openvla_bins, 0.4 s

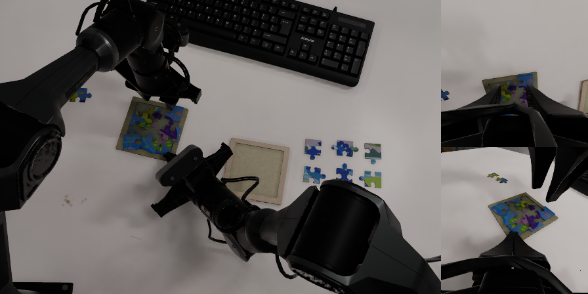R -88 23 880, -58 -44 69, 74 -64 21, 0. L -108 -88 883, 2 36 93, 91 37 -16, 40. Camera 852, -1 -33 -94

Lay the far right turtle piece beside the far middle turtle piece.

128 128 128 128 128 128 0 140 130 128 126 120 106 102
